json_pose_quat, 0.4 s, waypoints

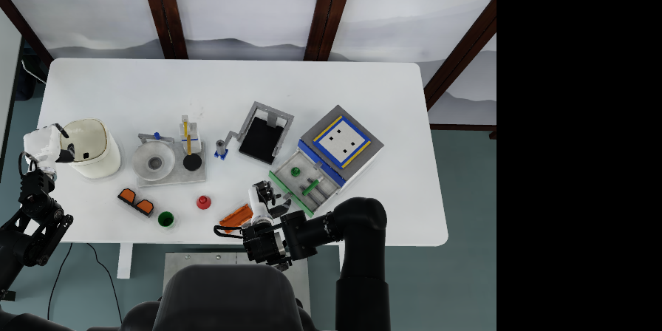R 387 -154 60, 23 -74 -63, 48 65 -59, 31, tips -55 124 177, -62 178 194, -61 125 142, -81 131 131, -100 135 121. L 505 414 186, 55 -33 -77, 82 40 41, 15, tips 44 113 194, 51 159 205, 49 121 147, 71 121 140, 92 120 134. Camera 59 -41 1165, 36 -1 -93, 0 -100 1
{"right": {"position": [0.387, -0.154, 0.060], "rotation": [0.206, 0.185, 0.885, -0.374], "gripper": 0.031, "thumb": [-0.055, 0.124, 0.177], "index": [-0.062, 0.178, 0.194], "middle": [-0.061, 0.125, 0.142], "ring": [-0.081, 0.131, 0.131], "little": [-0.100, 0.135, 0.121]}, "left": {"position": [0.505, 0.414, 0.186], "rotation": [0.340, 0.545, 0.766, 0.025], "gripper": 0.015, "thumb": [0.044, 0.113, 0.194], "index": [0.051, 0.159, 0.205], "middle": [0.049, 0.121, 0.147], "ring": [0.071, 0.121, 0.140], "little": [0.092, 0.120, 0.134]}}

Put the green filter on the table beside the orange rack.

{"right": {"position": [0.381, -0.142, 0.067], "rotation": [0.206, 0.184, 0.886, -0.373], "gripper": 0.037}, "left": {"gripper": 0.014}}
